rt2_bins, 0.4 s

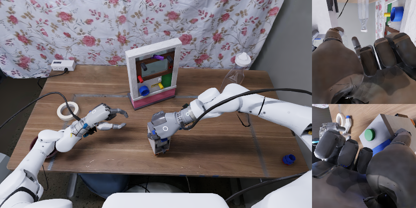R 423 -9 201, 57 21 -80, 35 -94 1, 69, tips -48 -130 235, -47 -217 236, -13 -144 135, 8 -147 132, 29 -154 129. L 467 146 188, 14 -85 -50, 76 -24 61, 24, tips -59 148 224, -58 181 224, -25 147 126, -5 153 128, 13 161 121. Camera -9 17 968, 59 -1 -81, 1 -100 2

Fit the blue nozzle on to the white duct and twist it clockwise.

0 128 128 118 127 130 125 182 128 128 128 128 128 128 128 128 128 128 128 128 128 128 128 128 128 128 128 128 128 185 128 128 128 128 128 128 128 128 128 128 128 128 128 128 128
